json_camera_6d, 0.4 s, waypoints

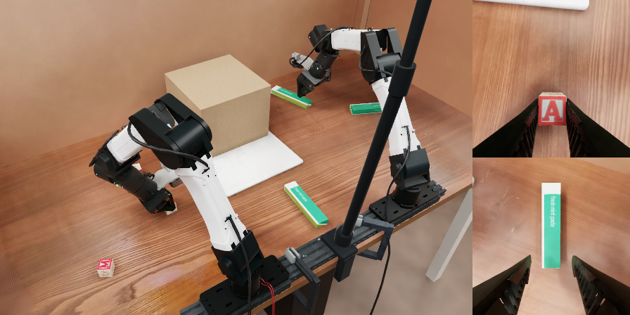R 245 -240 1473, -30 53 80, 67 -48 57, 61. L -183 126 1114, 43 47 77, 58 51 -63, 30. Camera 844, -1 -76 -65
{"right": {"position": [0.245, -0.240, 1.473], "rotation": [-0.684, -0.700, 0.205, 0.665, -0.483, 0.569], "gripper": 0.061}, "left": {"position": [-0.183, 0.126, 1.114], "rotation": [0.691, -0.721, 0.053, 0.583, 0.512, -0.631], "gripper": 0.030}}

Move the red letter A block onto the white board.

{"right": {"position": [0.245, -0.240, 1.473], "rotation": [-0.684, -0.700, 0.204, 0.665, -0.483, 0.570], "gripper": 0.060}, "left": {"position": [-0.179, 0.097, 1.106], "rotation": [0.586, -0.790, 0.181, 0.732, 0.420, -0.537], "gripper": 0.000}}
